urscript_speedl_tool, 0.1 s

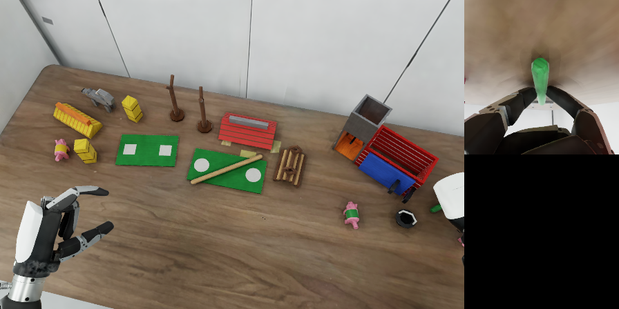R 529 755 289, 66 70 29, -40 0 91, 10, tips -6 140 175, -4 170 170, -12 129 110, -34 125 105, -51 127 109. L -223 568 196, 92 25 31, -2 -74 68, 51, tips 56 119 171, 51 192 164, 41 132 105, 62 129 97, 78 128 96. Camera 764, 0 88 48, 100 0 0

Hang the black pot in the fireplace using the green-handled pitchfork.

speedl(in_tool([-0.023, 0.022, -0.018, -0.06, -0.03, 0.04]), a=5) # right
rq_move(255) # right
set_thumb([0.000, 0.000, 0.000]) # right
set_index([0.000, 0.000, 0.000]) # right
set_middle([0.000, 0.000, 0.000]) # right
set_ring([0.000, 0.000, 0.000]) # right
set_little([0.000, 0.000, 0.000]) # right
speedl(in_tool([0.000, 0.000, 0.000, 0.00, 0.00, 0.00]), a=5) # left
rq_move(130) # left
set_thumb([0.000, 0.000, 0.000]) # left
set_index([0.000, 0.000, 0.000]) # left
set_middle([0.000, 0.000, 0.000]) # left
set_ring([0.000, 0.000, 0.000]) # left
set_little([0.000, 0.000, 0.000]) # left
